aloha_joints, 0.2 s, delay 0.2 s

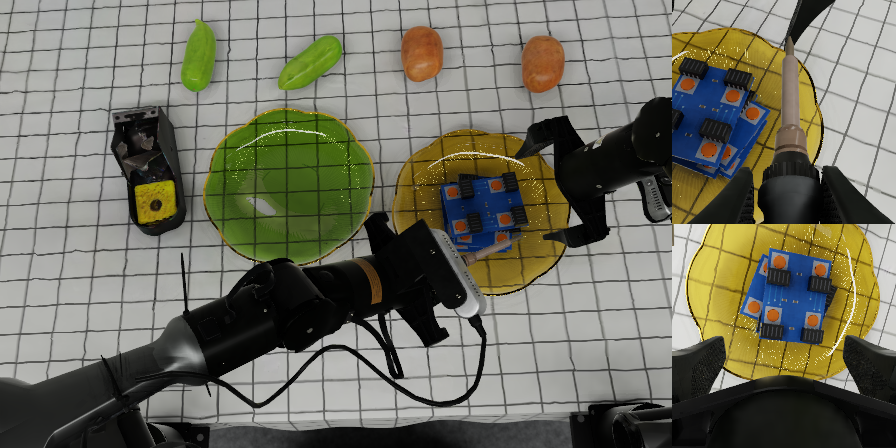R joints 5 88 -59 21 59 70, 291 -203 129, 13 32 -94, 95 24 21, 100. L joints -59 80 -55 -19 19 22, 181 -69 199, 29 -71 -64, -92 -39 1, 26. Camera -1 26 861, 34 4 -94, -3 -100 -5
[-1.034, 1.391, -0.966, -0.327, 0.324, 0.378, 0.26, 0.080, 1.534, -1.032, 0.373, 1.038, 1.218, 1.00]

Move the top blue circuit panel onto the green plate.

[-1.034, 1.391, -0.966, -0.327, 0.324, 0.376, 0.00, 0.070, 1.652, -1.119, 0.410, 1.116, 1.313, 1.00]
